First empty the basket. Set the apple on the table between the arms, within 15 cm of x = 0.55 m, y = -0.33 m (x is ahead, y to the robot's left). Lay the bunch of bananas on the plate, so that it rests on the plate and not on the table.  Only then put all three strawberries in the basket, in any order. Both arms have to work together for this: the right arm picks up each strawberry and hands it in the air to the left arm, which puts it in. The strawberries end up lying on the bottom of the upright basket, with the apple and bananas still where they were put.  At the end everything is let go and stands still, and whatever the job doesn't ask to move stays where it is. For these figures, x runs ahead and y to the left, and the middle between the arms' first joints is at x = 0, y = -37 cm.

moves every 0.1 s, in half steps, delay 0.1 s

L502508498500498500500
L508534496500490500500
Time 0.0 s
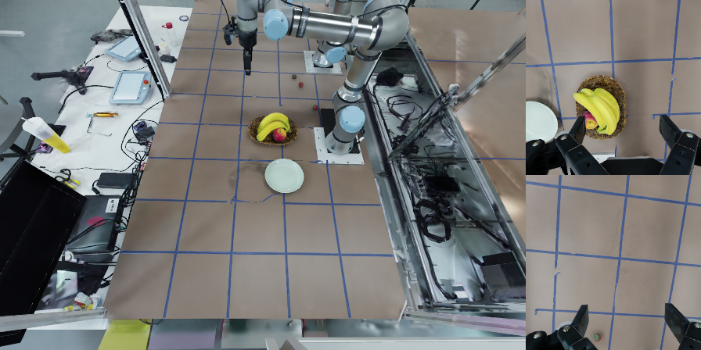C561 R478669589499600506487494599088 L486667477500600500502500600088

L520570490500480500500
L534612484500468500500
L554650477498456500500
L574682475498448500500
L594704473498442500500
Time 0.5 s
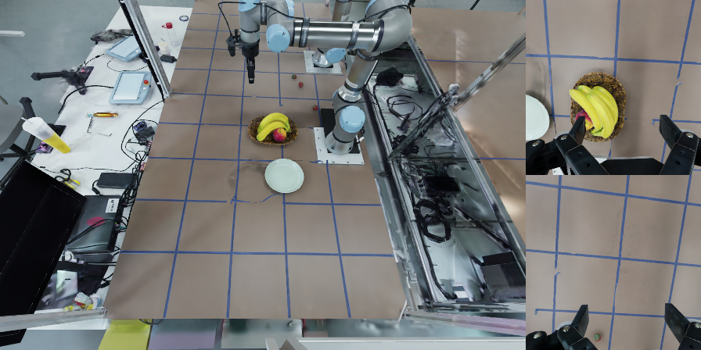C561 R478669589499600506487494599088 L490679475500600499490501599088

L612712473498440500500
L622708475498440500500
L624692477498444500500
L614662481498452500500
L592622487498464500500
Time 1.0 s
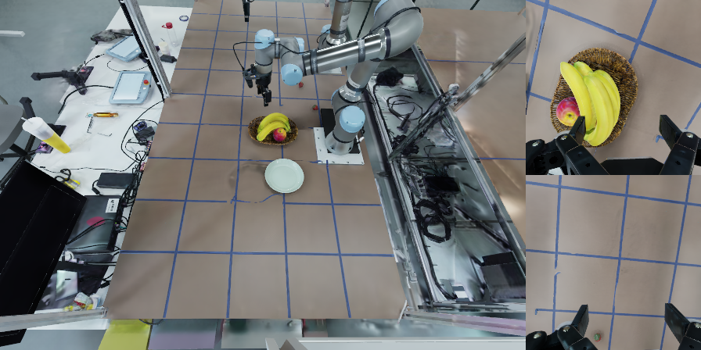C561 R478669589499600506487494599088 L508712471501600499458502591088

L562578491498476500500
L538546496500486500500
L520522496500492500500
L510510498
L504504498
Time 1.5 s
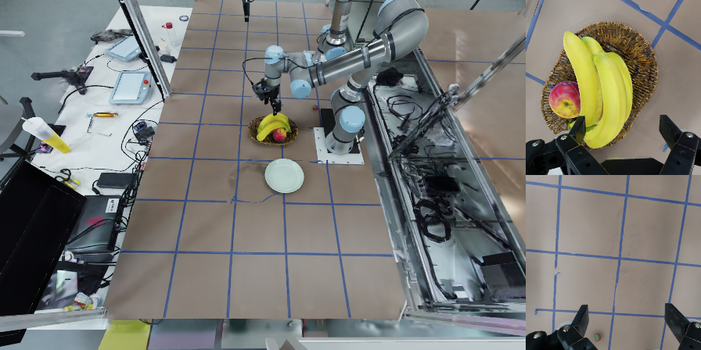C561 R478669589499600506487494599088 L515722470501600498449502586088

hold
hold
hold
hold
L502510496502500502474
L504522492504500504474
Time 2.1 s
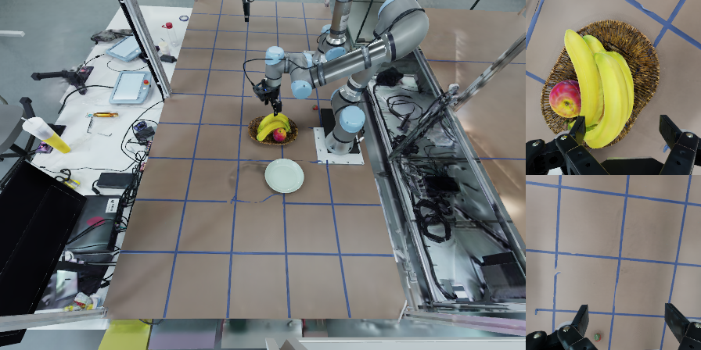C561 R478669589499600506487494599088 L515722470501600498448502586088

L506528490506500504474
L506536492506502504490
L504540494504502502481
L502544496
L502544498
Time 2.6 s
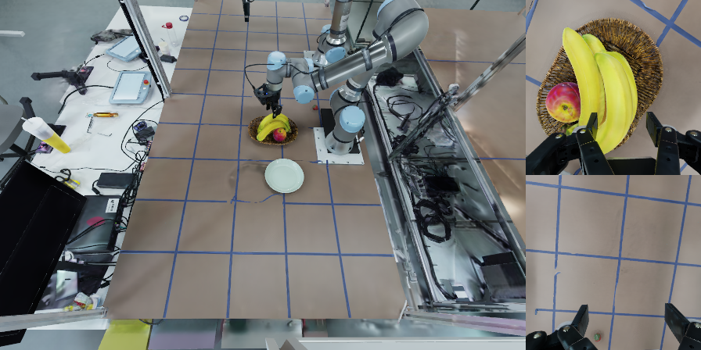C561 R478669589499600506487494599088 L516726469499600501449499586061

L500542500
L500540500
L500530500500500500460
L500522500500500500460
L500514500500500500460
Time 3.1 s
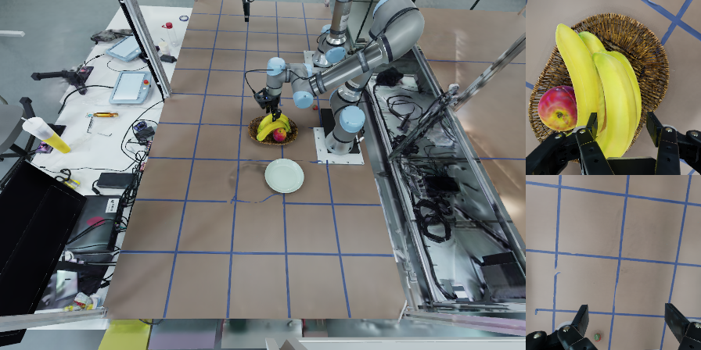C561 R478669589499600506487494599088 L516732469499600501449499586062

L500508500
L500506500500500498460
L500504500500500498460
L502492500500500498465
L502478500500500500465
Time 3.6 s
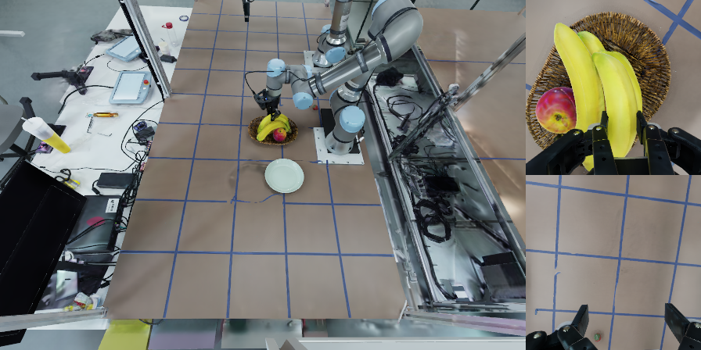C561 R478669589499600506487494599088 L516733469499600501449499586035

L502466500500500500465
L500456500
L498450500
L498452500
L498450500
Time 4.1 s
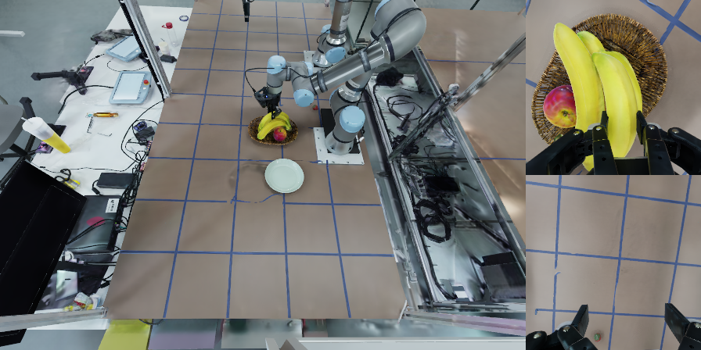C561 R478669589499600506487494599088 L516729469499600501449499586035

L498450500
L498448500
L498448500
L498448500
L498450500
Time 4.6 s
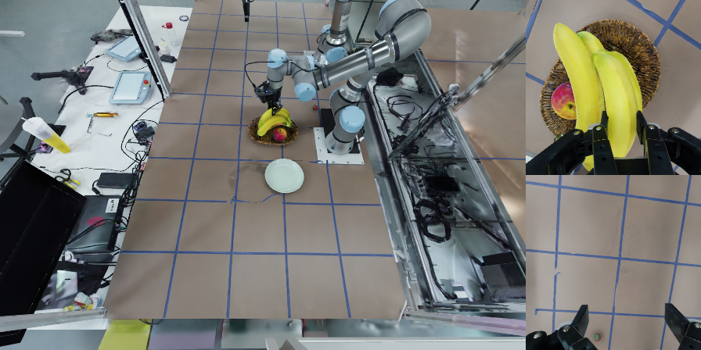C561 R478669589499600506487494599088 L516722469499600501449499586035

L498448500
L498448500
L498448500
L500448500
L500448500
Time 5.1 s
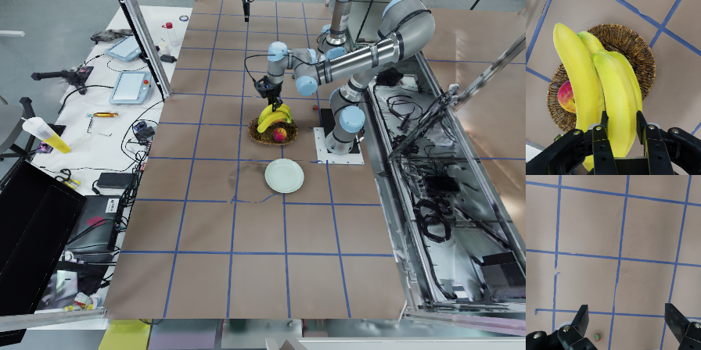C561 R478669589499600506487494599088 L516714469499600501449499586035

L500448500
L498460500
L498472500
L498484500
L498490500
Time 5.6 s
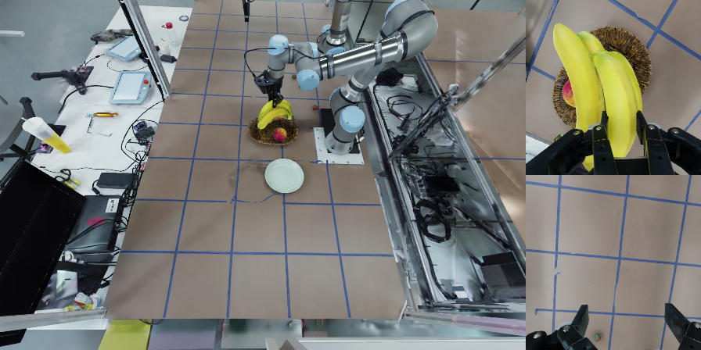C561 R478669589499600506487494599088 L516708469499600501449499586035

L500494500
L500496500
hold
hold
hold
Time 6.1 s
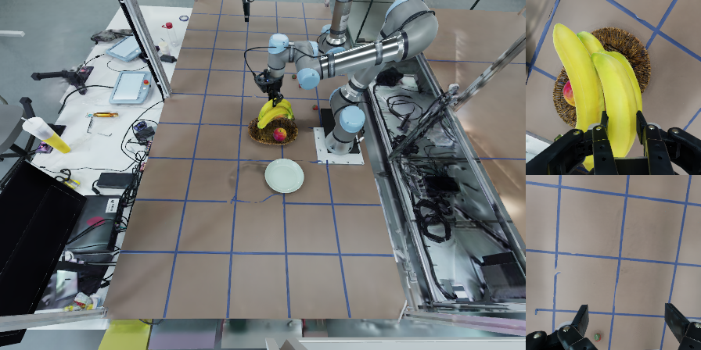C561 R478669589499600506487494599088 L516707469499600501449499586035

hold
L498504488498502500490
L495512456492504498490
L495524408486508498490
L498538352478512496490
L508548302472516492490
L525554262466520486490
L545556239464522480490
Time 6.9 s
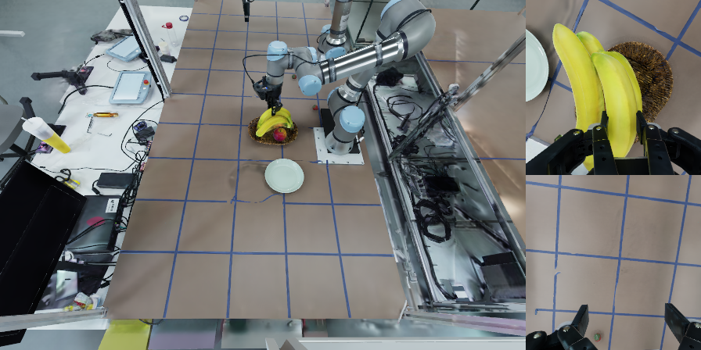C561 R478669589499600506487494599088 L515711453500600493453506588035

L544542295472516482490
L562540297472516478490
L576536307474516476490
L588532311476516474490
L588528331480514474490
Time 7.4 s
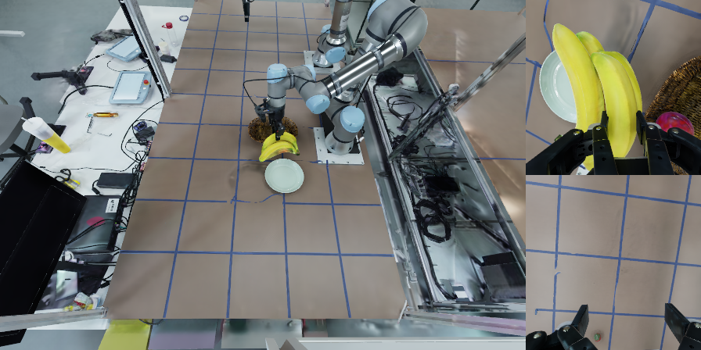C561 R478669589499600506487494599088 L523717419508597476463525589035

L577522371484510478490
L553514415490506484490
L533510452494504490490
L518506476498502494490
L510504488
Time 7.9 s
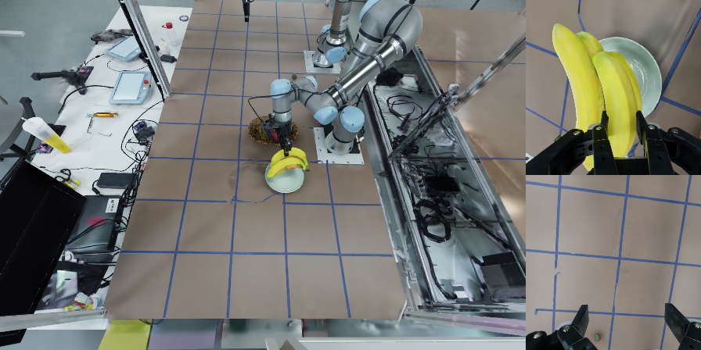C561 R478669589499600506487494599088 L532720401516593468471536589035

L506504496
L504504498
L502504500
hold
hold
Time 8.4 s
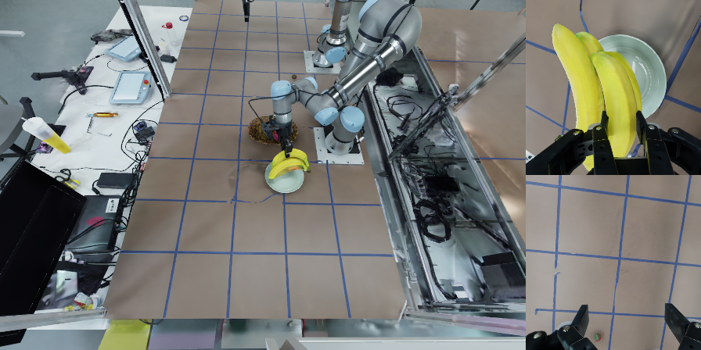C561 R478669589499600506487494599088 L533720400517593468471536589035

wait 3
L496510500
L494522500
L492534500502500500490
L490542500504500498490
L490536502
L492538502
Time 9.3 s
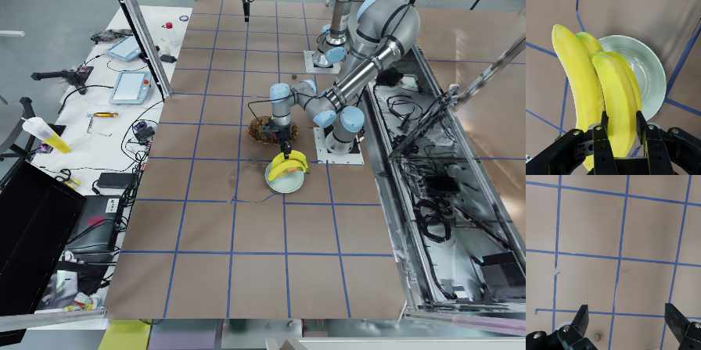C561 R478669589499600506487494599088 L532724400517593468471535589035

L496540502
L498542500
L498538500
L498538500
L500534500
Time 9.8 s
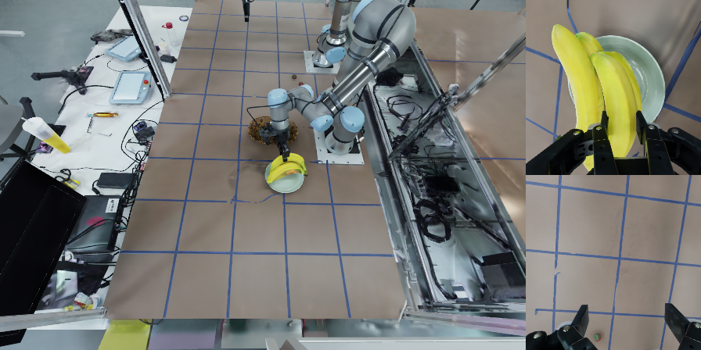C561 R478669589499600506487494599088 L532730400518594469471535589035

L500526502
L500520502500502500527
L500512502500502500527
L500508502500502500527
L500504500500500500527
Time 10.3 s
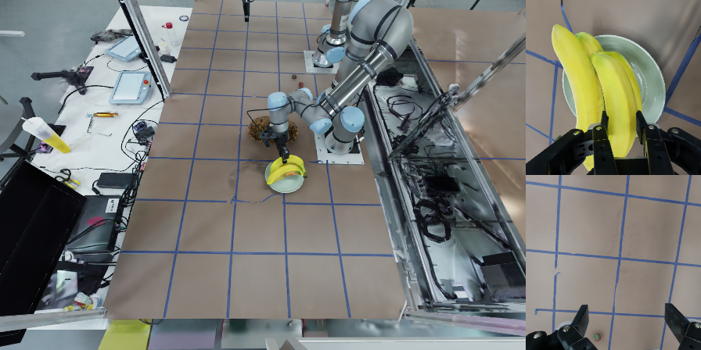C561 R478669589499600506487494599088 L532733400518594469472535589035

L498492504500500500540
L496480508500500500539
L494468512500500500526
L490458512500500502526
L490452514500500502521
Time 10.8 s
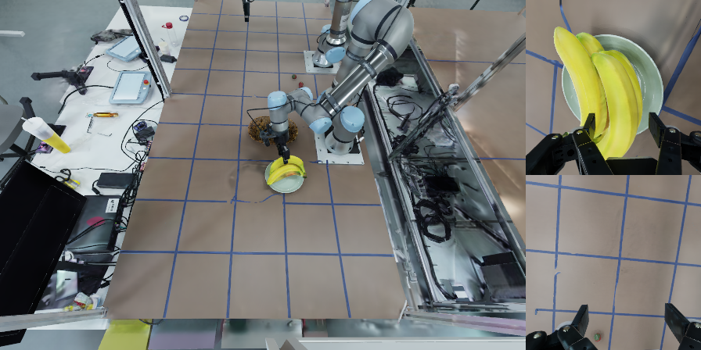C561 R478669589499600506487494599088 L532732401518594469472535590073

L490456512500500502507
L492466508
L494478506
L496486502
L498492502
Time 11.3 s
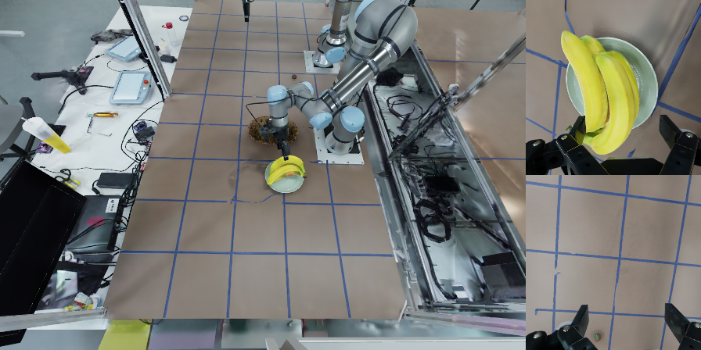C561 R478669589499600506487494599088 L531727403517594469472534590087

L498494500
L498496500
L498496500
hold
hold
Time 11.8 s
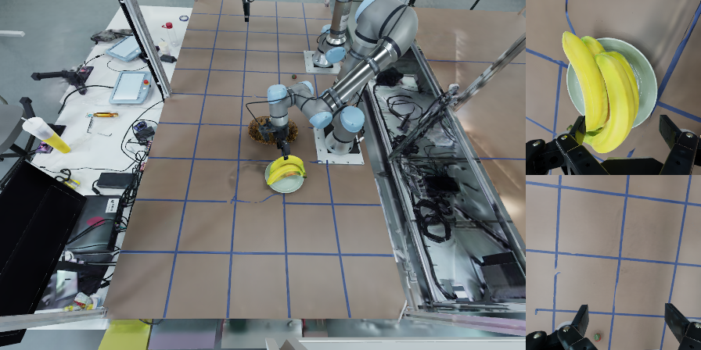C561 R478669589499600506487494599088 L530726403517594469472534590087

L498502508502504500500
L494508528508516498500
L491518558516534498500
L487528594524556496500
L485538630532576496500
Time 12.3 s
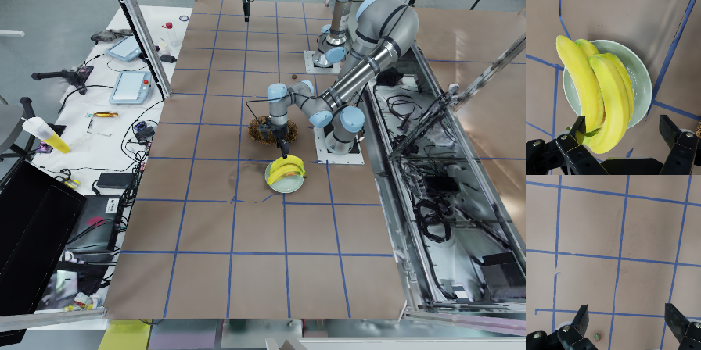C561 R478669589499600506487494599088 L529727406515594471477532592087

L488544658538592498500
L492546678542604500500
L498544686542608502500
L506540684540608504500
L512534672536600504500
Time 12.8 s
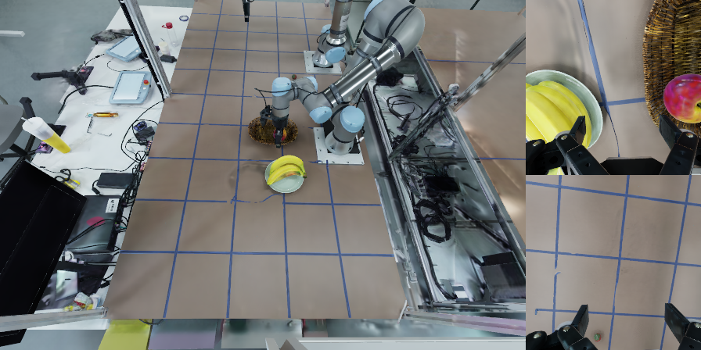C561 R478669589499600506487494599088 L527733432505599487529511595087

L516528646532586504500
L515520612524566504500
L511514572516544502500
L508510542508526502500
L504506522504514502500
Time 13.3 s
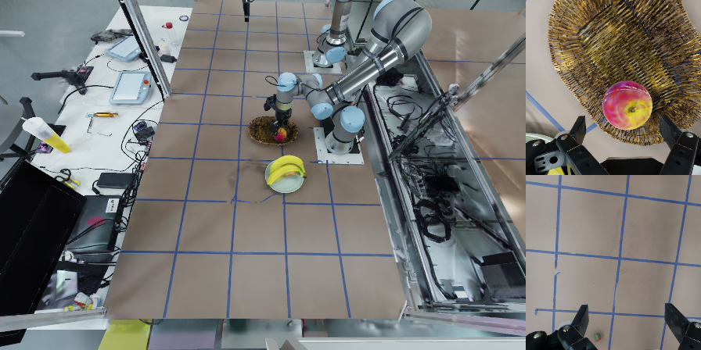C561 R478669589499600506487494599088 L529736450500600500561500579087

L504504510502506500500
L502504506
L502504502
L502504502
L502504500
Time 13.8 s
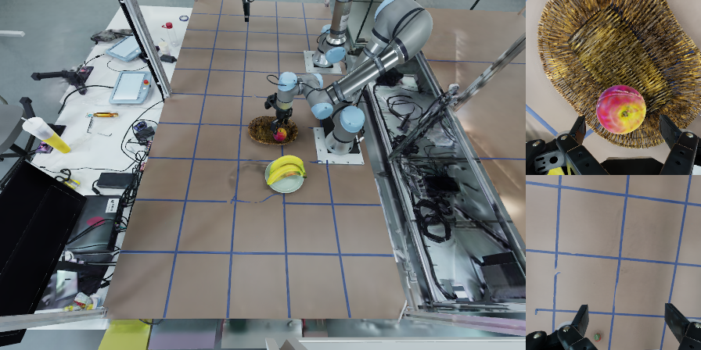C561 R478669589499600506487494599088 L529737451500600500563500577087

hold
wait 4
L500510498
L500522498
L502534498
L502542498
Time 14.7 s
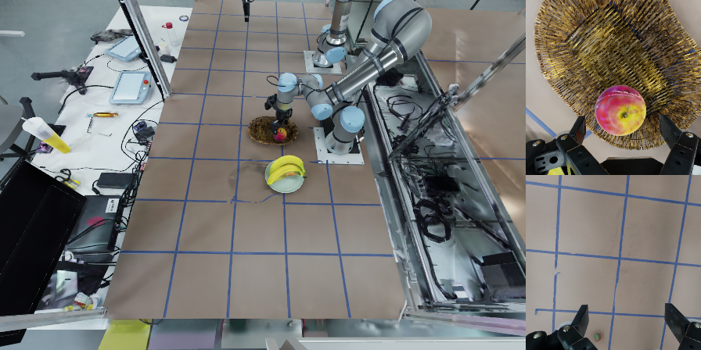C561 R478669589499600506487494599088 L529738451500600501563499577087

L502546500
L502548500
L502542500
L502538500
L502536500
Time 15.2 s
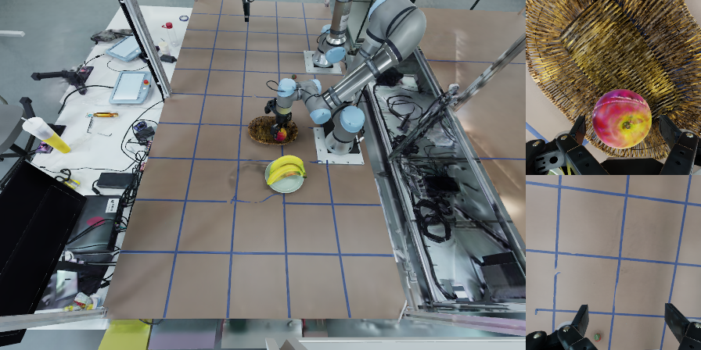C561 R478669589499600506487494599088 L530745451500600500563499577087

L502528500500500500460
L502520500500500500460
L500512500500500500460
L500508500
L500492500500500500460
